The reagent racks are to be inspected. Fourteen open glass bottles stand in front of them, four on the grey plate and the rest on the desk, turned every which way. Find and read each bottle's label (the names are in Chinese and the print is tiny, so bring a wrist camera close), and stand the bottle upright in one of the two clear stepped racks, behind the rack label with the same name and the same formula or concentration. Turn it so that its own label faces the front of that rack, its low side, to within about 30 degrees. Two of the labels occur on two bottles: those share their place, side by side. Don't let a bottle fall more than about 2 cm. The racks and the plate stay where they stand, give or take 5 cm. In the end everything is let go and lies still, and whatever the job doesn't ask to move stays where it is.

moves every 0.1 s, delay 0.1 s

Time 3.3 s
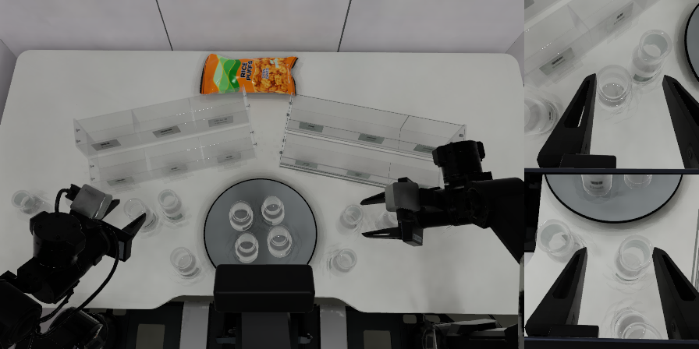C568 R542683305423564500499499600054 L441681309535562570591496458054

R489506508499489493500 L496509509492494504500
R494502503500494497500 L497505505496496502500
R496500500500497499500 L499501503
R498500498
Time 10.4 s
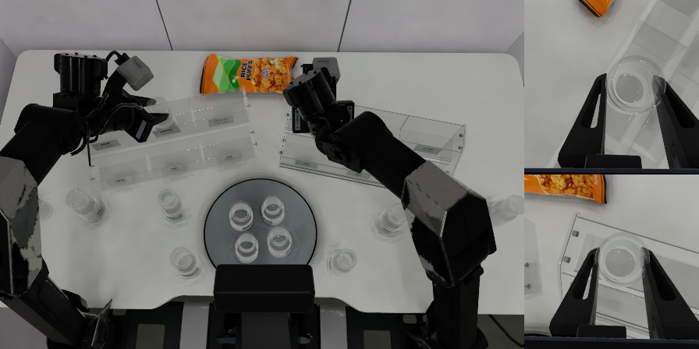C568 R524678360495570571600500506034 L451678358551571548571497429038

hold
R501501500500500500514 L500500501500500501514
R501500500500500500512 L500500500500500501508
R501500500500500500509 L500500500500500500505
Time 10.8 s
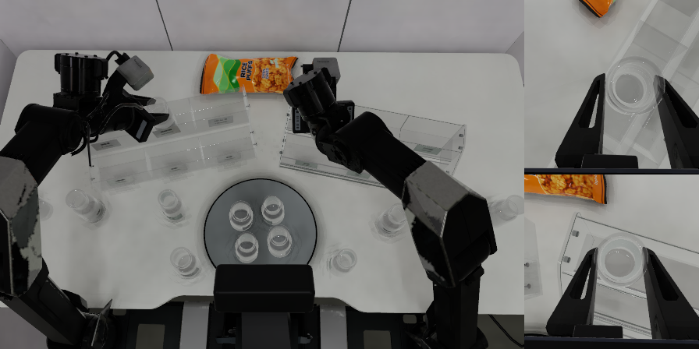C568 R524678360495570571600500507041 L451678358551571549571498429044

hold
R501496496 L496496496
R501492493 L493491493
R502480483 L483485483500494500500
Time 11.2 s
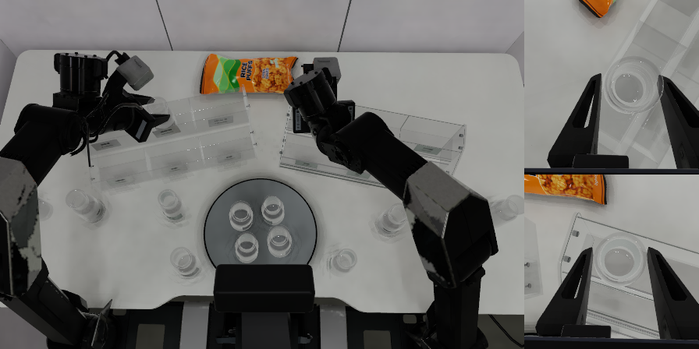C568 R524677359495570571600500507045 L450677357551571548570498429046

R502471475500498500500 L474481475501488500500
R512476463501493501508 L467488466501477500507
R524487456501490502508 L464494463502468500507
R536506451500488500505 L467501461503466500505
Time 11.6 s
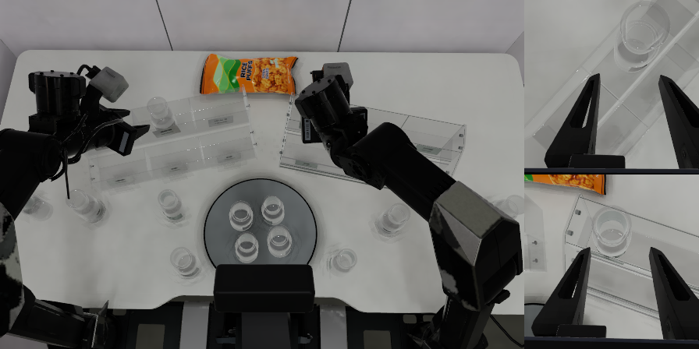C568 R528670349491570571599500512050 L440675348537572558586497449050

R540515455500488500500 L471503463503466500500
R545521457499489500500 L473506464503466500500
R544520458499490501500 L474508466502467500500
R544519458500491501500 L474509465502467500500
